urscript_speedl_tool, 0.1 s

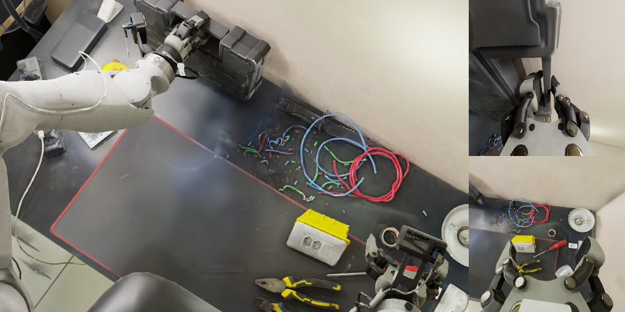R 301 951 106, 32 58 75, 92 0 -39, 121. L -69 1020 602, 53 20 83, 11 -98 16, 12. Camera 1208, 0 96 28, 100 0 0

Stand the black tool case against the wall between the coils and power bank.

speedl(in_tool([0.000, 0.000, 0.000, 0.00, 0.00, 0.00]), a=5) # right
rq_move(0) # right
speedl(in_tool([0.004, -0.004, 0.000, 0.00, 0.00, 0.00]), a=5) # left
rq_move(255) # left
